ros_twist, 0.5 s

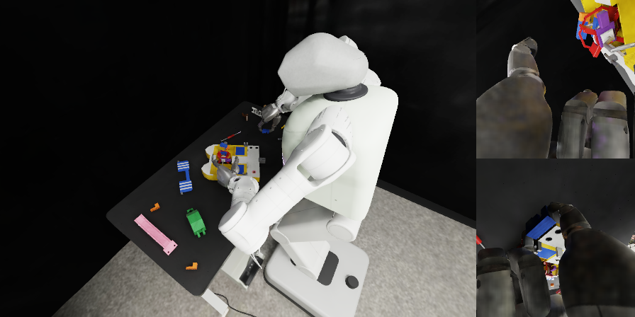R 366 -268 105, 7 3 -100, -90 -43 -7, 36, tips -48 -74 198, -47 -122 200, -24 -79 96, -4 -83 91, 16 -88 80. L 405 82 129, 41 -85 -34, 82 50 -26, 92, tips -58 44 199, -58 153 198, -25 76 100, -5 79 94, 14 83 85. Camera -22 656 935, 36 -57 -74, -84 -54 0

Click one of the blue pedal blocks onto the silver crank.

right_twist: {linear: {x: 0.016, y: 0.055, z: 0.009}, angular: {x: 0.00, y: 0.00, z: 0.00}}
right_gripper: {position: 0.023}
right_thumb: {thumb_x: 0.000, thumb_y: 0.000, thumb_z: 0.000}
right_index: {index_x: 0.000, index_y: 0.000, index_z: 0.000}
right_middle: {middle_x: 0.000, middle_y: 0.000, middle_z: 0.000}
right_ring: {ring_x: 0.000, ring_y: 0.000, ring_z: 0.000}
right_little: {little_x: 0.000, little_y: 0.000, little_z: 0.000}
left_twist: {linear: {x: 0.000, y: 0.000, z: -0.001}, angular: {x: 0.00, y: 0.00, z: 0.00}}
left_gripper: {position: 0.095}
left_thumb: {thumb_x: 0.000, thumb_y: 0.000, thumb_z: 0.000}
left_index: {index_x: 0.000, index_y: 0.000, index_z: 0.000}
left_middle: {middle_x: 0.000, middle_y: 0.000, middle_z: 0.000}
left_ring: {ring_x: 0.000, ring_y: 0.000, ring_z: 0.000}
left_little: {little_x: 0.000, little_y: 0.000, little_z: 0.000}
